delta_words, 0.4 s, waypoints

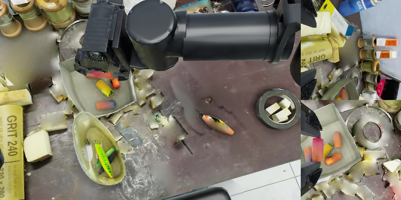R -118 673 287, -15 98 12, 98 16 -13, 50. L -376 623 112, 0 57 82, 100 0 0, 82. Camera 767, 0 95 31, 100 0 0

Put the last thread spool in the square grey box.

R left 20 down 30 away 8 tipleft 1 close 12
